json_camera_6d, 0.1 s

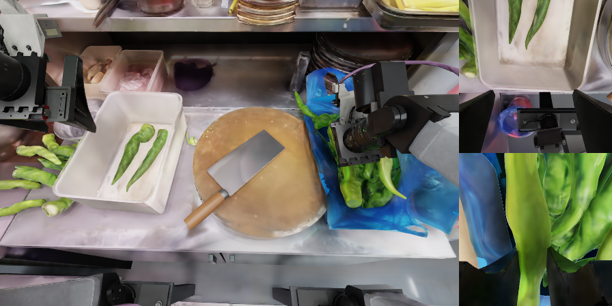R 285 16 484, 22 10 97, 97 -15 -20, 24. L -289 -52 351, 4 10 99, 100 1 -5, 87. Camera 564, -2 -53 -84
{"right": {"position": [0.285, 0.016, 0.484], "rotation": [-0.128, -0.983, 0.133, 0.968, -0.152, -0.199], "gripper": 0.024}, "left": {"position": [-0.289, -0.052, 0.351], "rotation": [0.013, -0.994, 0.104, 0.999, 0.008, -0.046], "gripper": 0.087}}

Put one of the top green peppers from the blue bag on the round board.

{"right": {"position": [0.283, 0.021, 0.478], "rotation": [-0.124, -0.982, 0.140, 0.970, -0.150, -0.191], "gripper": 0.000}, "left": {"position": [-0.289, -0.052, 0.351], "rotation": [0.013, -0.994, 0.104, 0.999, 0.008, -0.046], "gripper": 0.087}}
